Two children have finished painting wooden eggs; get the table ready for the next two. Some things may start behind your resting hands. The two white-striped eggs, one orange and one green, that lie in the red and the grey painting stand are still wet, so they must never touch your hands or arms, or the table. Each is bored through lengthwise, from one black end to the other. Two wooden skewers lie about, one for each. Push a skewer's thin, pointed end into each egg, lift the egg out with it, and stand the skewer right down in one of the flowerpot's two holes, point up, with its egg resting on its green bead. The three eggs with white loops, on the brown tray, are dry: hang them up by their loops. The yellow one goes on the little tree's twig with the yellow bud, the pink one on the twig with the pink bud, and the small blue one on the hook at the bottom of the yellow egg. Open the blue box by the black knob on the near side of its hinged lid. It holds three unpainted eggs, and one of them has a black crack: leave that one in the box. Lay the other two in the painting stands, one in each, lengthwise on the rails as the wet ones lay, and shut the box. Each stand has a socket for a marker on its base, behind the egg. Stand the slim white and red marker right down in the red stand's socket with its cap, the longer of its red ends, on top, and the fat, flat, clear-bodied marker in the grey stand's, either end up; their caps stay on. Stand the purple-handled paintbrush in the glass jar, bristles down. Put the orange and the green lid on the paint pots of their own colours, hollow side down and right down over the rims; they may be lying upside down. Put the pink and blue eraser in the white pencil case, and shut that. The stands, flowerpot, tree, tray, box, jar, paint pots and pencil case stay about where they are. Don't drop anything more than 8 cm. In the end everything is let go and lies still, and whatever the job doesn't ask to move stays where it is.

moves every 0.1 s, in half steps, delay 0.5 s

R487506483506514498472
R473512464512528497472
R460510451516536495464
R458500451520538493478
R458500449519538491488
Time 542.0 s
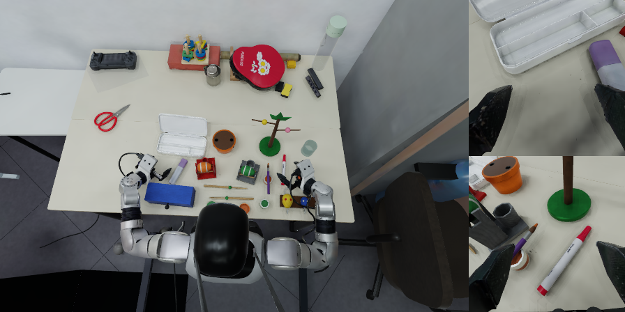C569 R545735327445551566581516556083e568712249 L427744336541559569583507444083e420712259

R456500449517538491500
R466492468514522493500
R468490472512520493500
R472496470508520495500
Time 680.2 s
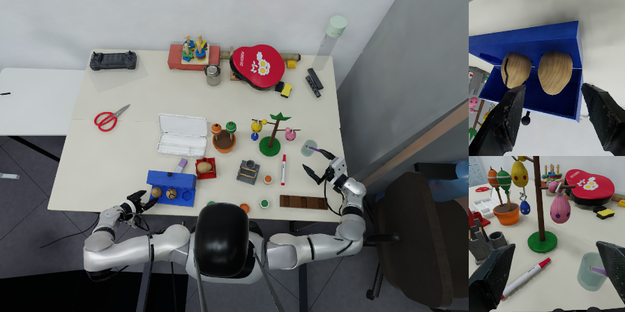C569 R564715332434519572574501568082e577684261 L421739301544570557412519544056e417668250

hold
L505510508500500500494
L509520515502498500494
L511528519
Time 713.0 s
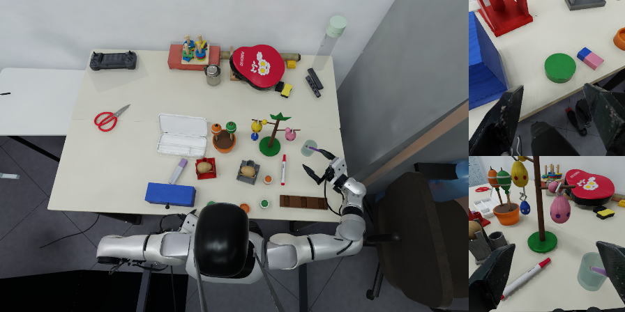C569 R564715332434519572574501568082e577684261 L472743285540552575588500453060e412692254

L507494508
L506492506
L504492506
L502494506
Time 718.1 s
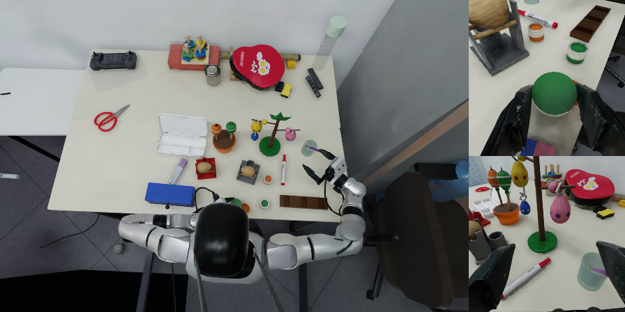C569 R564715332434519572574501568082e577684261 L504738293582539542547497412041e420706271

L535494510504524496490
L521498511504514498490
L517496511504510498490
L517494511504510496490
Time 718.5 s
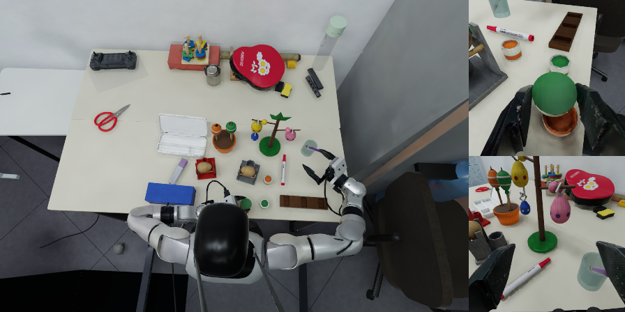C569 R564715332434519572574501568082e577684261 L512738293590536525528498404041e424709277

L521492511504512496490
L519492513504510496490
L519492513506510496490
L519490511506510496490
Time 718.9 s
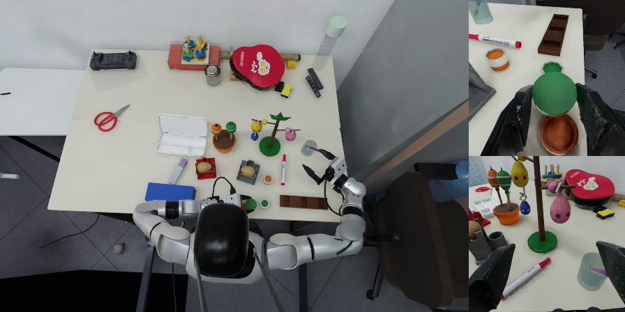C569 R564715332434519572574501568082e577684261 L517738292593535514516498401041e428710280

L515490511504508496490
L509492511
L505494512
L503492512
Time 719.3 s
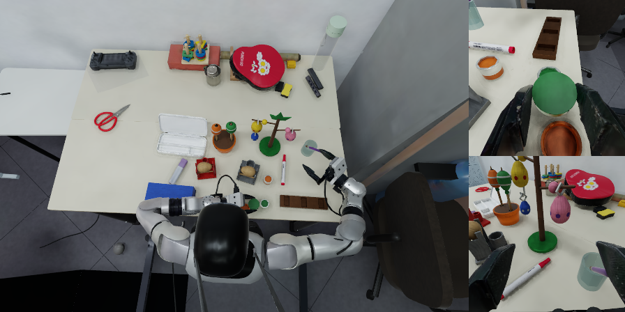C569 R564715332434519572574501568082e577684261 L520738292594533507508498400041e430710282

L505490512
L505490512
L503494510
L501496508
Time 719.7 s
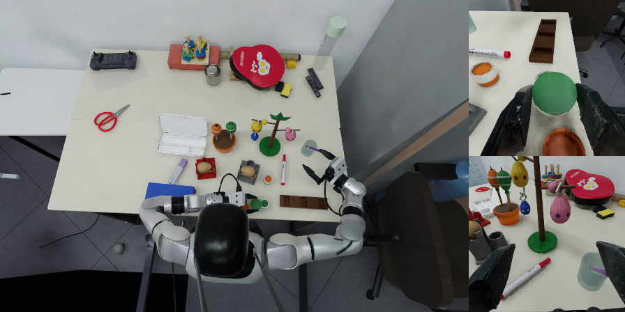C569 R564715332434519572574501568082e577684261 L521738292595532503504498400041e431711284

L500498504
hold
hold
hold
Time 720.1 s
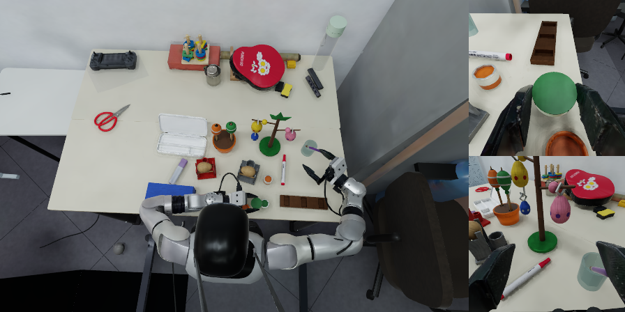C569 R564715332434519572574501568082e577684261 L522737293595531503504499400041e432711284

L506500500
L512502499
L516504501
L514508501
L512508501
L512508501
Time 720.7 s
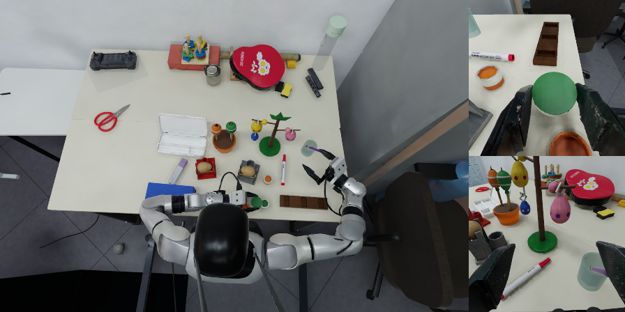C569 R564715332434519572574501568082e577684261 L522737294595531504504500400041e432711284

L514508499
L514510499
L514510499
L512510499
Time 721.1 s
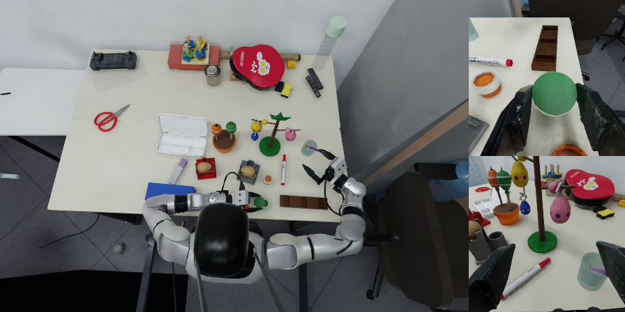C569 R564715332434519572574501568082e577684261 L525737293595530503503500400041e434712285

L508512499
L502516498
L500518498
L500520496
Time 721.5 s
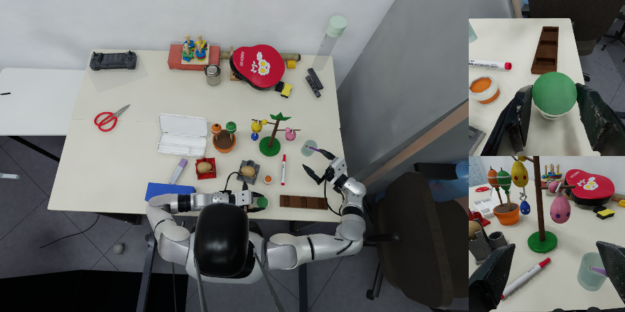C569 R564715332434519572574501568082e577684261 L528737294595530503504500400041e437713286

L500518496
L502514496
L506508496
L510506493
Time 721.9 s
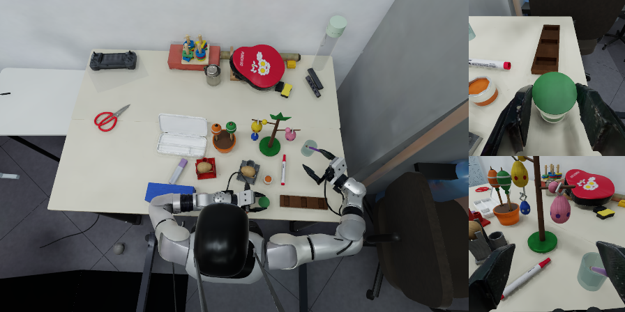C569 R564715332434519572574501568082e577684261 L529739294595531504504500400041e438714286

L510506493
L508508495
L504510498
L500514498
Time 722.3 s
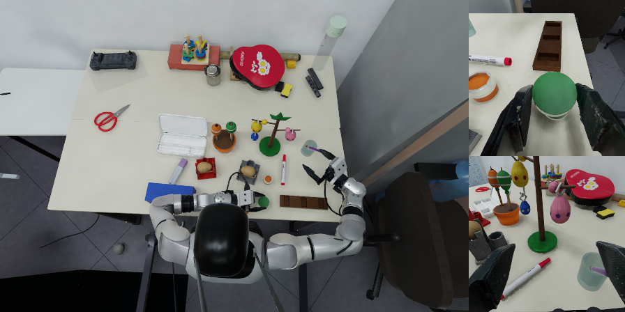C569 R564715332434519572574501568082e577684261 L529741295595531505505500400041e439715286

L498516498
L496520496
L494518494498500506516
L494518494498500506516
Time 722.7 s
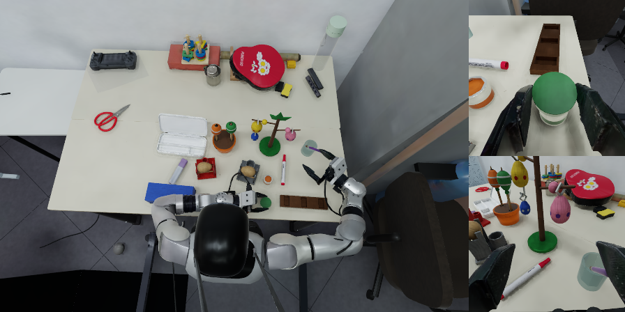C569 R564715332434519572574501568082e577684261 L531740294595530504504499400041e440716286

L494518494498500506514
L498508496
L500506496
L500506494
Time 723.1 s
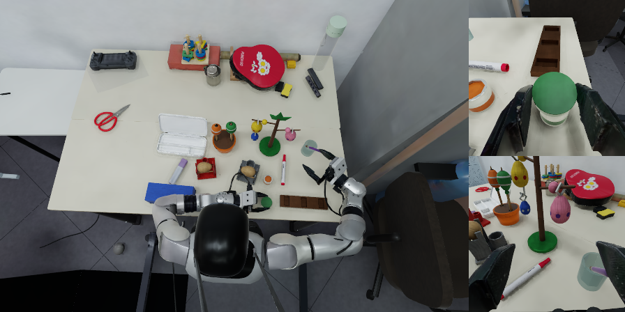C569 R564715332434519572574501568082e577684261 L531740294596528504504500400042e441716286

L500504494
L500502496
hold
hold
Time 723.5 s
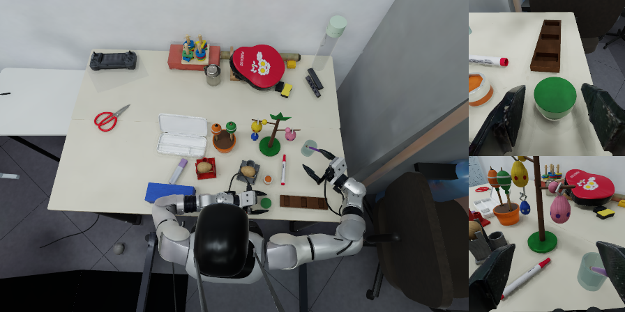C569 R564715332434519572574501568082e577684261 L531742294595531504504500400056e440716286

hold
L486490499
L470480500
L462470499
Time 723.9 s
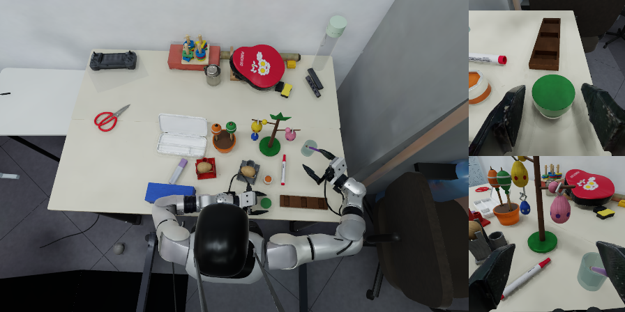C569 R564715332434519572574501568082e577684261 L530743294595531504504500400056e440716286

L464464499
L450476496496496506500
L433488493497492514500
L431496489497490518500
L433496483495490518500
L427500485495488520500
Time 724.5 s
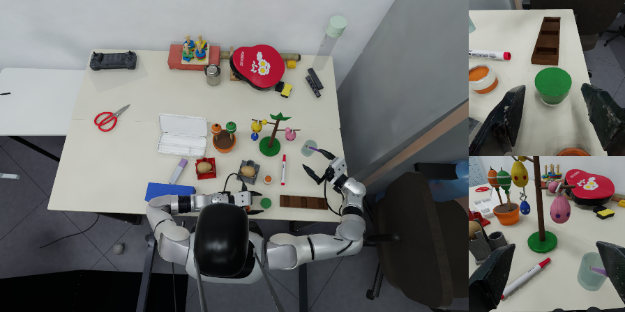C569 R564715332434519572574501568082e577684261 L525741294595532504504501400056e435713285

L433500485495490518500
L431502487495490518500
L433502487495490518500
L435502489497490518500
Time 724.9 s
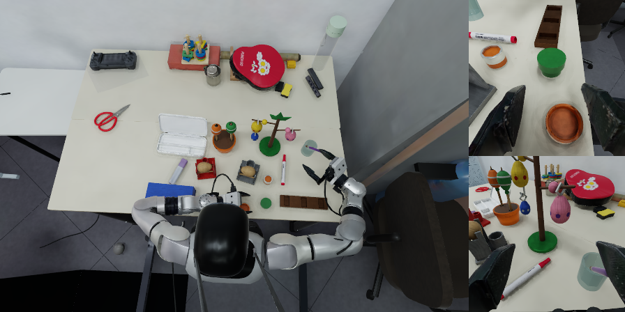C569 R564715332434519572574501568082e577684261 L514739292591541508509500400056e426706282

L461498491497494510500
L467500492497496508500
L470502494496496506500
L468504496499494508500
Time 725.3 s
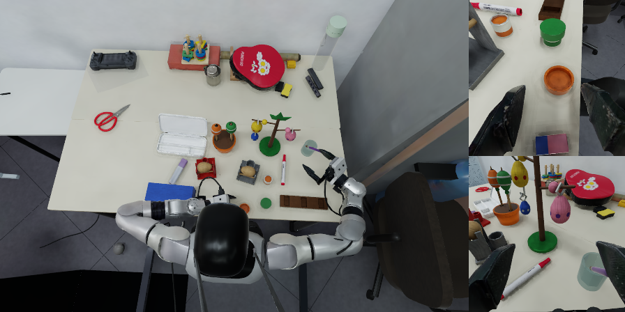C569 R564715332434519572574501568082e577684261 L500740291584553513516500401056e419697276

L474502496498496506500
L478502496498496506500
L480504495498496506500
L481504493496496506500
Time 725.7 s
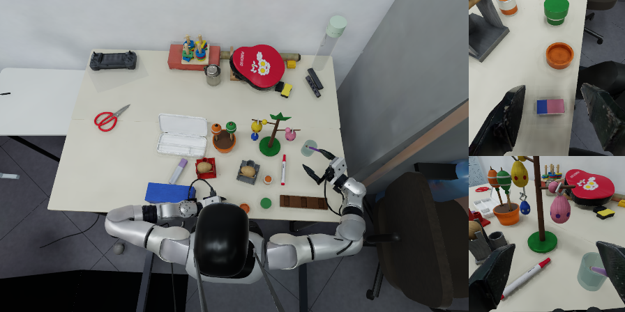C569 R564715332434519572574501568082e577684261 L492740289579560516520500402056e415690271

L480504495496496506500
L480504495496496506500
L486504495
L492504497
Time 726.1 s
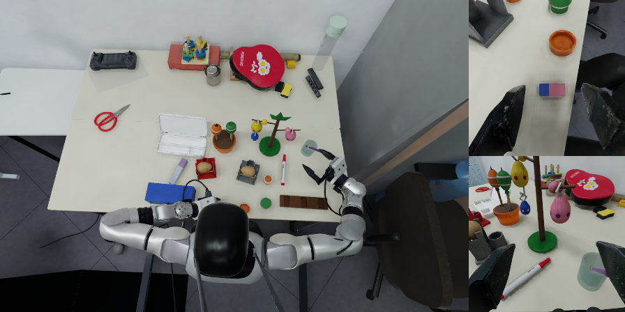C569 R564715332434519572574501568082e577684261 L488740289576562518522501403056e414685269

L494504496
L494504496
L494504498
L496506498
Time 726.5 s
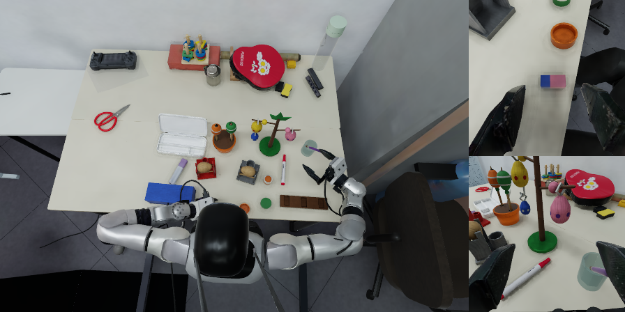C569 R564715332434519572574501568082e577684261 L485740289574565519524502403056e414683267

L496504498
L496504500
L496502500
hold
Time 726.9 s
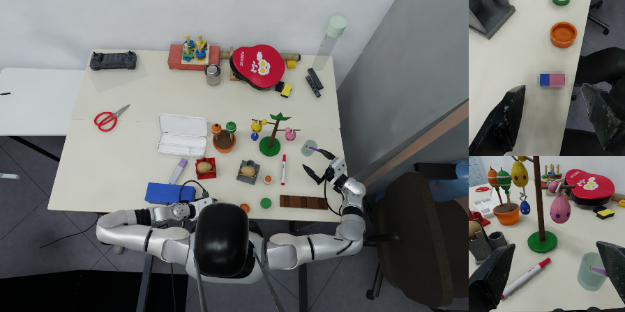C569 R564715332434519572574501568082e577684261 L485740288574565519524501403056e414682267

hold
hold
L510514503500500498494
L520526505500500498494
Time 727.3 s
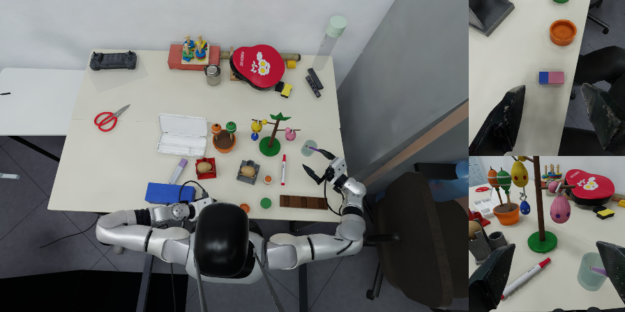C569 R564715332434519572574501568082e577684261 L485741288573566519524501403056e414683267

L525536506
L521540509
L517534509
L513526507
L506518506
L506512504
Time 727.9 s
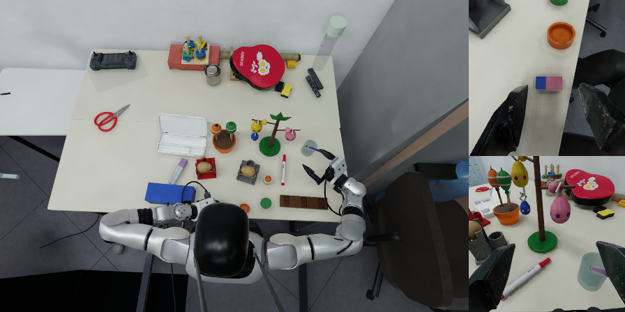C569 R564715332434519572574501568082e577684261 L488743288575564518524499403051e414687269

L502506504500500502460
L500502502500500502460
L500500502500500502464
L502498502502500500468
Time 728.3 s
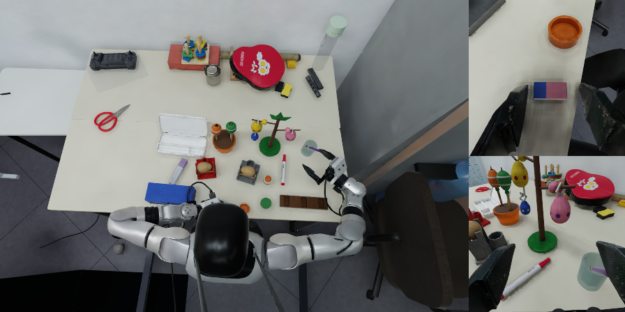C569 R564715332434519572574501568082e577684261 L491748289574565518524499403051e416694272

L500498502502500500468
L500498502502500500468
L500484500
L500470500
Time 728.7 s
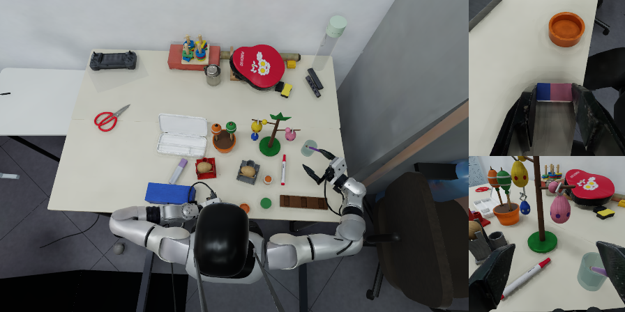C569 R564715332434519572574501568082e577684261 L491750289574565518524499403033e416695272

L504456500
L506454500
L506468500
L504484500
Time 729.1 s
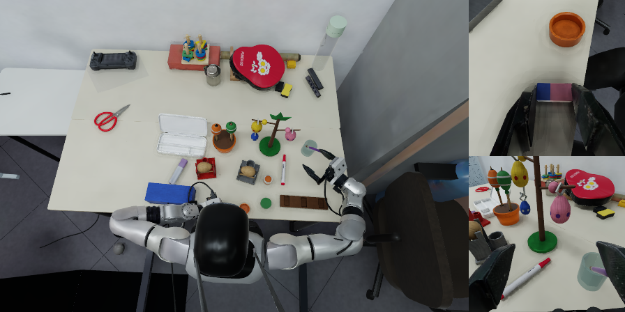C569 R564715332434519572574501568082e577684261 L491750289573565518524500403033e416694273

L502494500
L502496502
L502496502
L502496500
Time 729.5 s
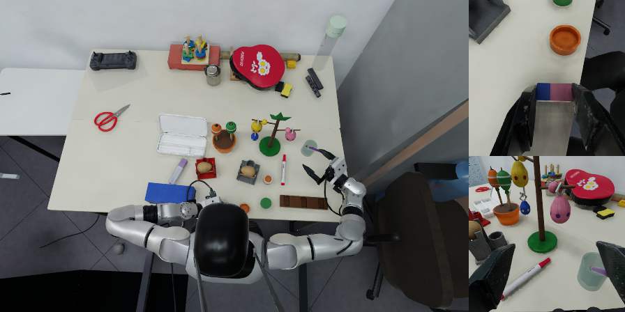C569 R564715332434519572574501568082e577684261 L491743289573566519524500403033e416690272

L502496500
L502496500
hold
hold
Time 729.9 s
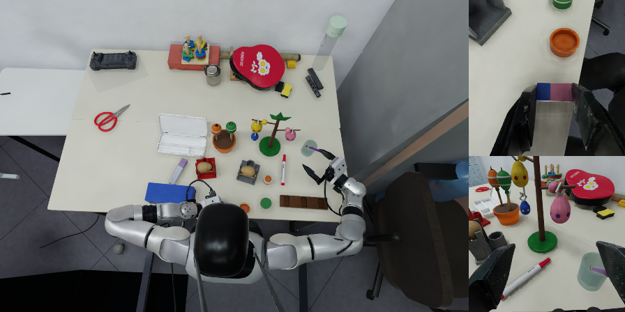C569 R564715332434519572574501568082e577684261 L491743289573566519525500403033e415690272

hold
hold
L479490520498490500490
L459478539498478500490
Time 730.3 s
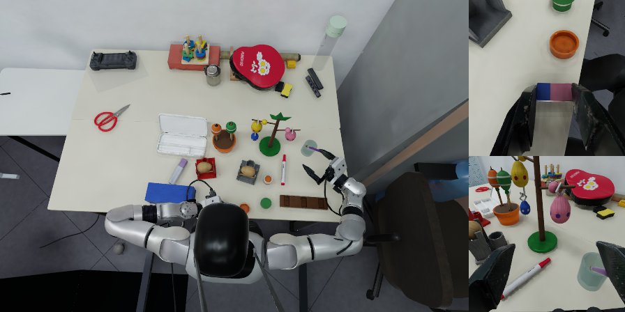C569 R564715332434519572574501568082e577684261 L491742289573565519524500403033e415689272

L451474548496474500490
L451470548496474498490
L447470548496472498490
L447472548498474498490
L449472548498474498490
L446470552498472498490
L451476544498476498490
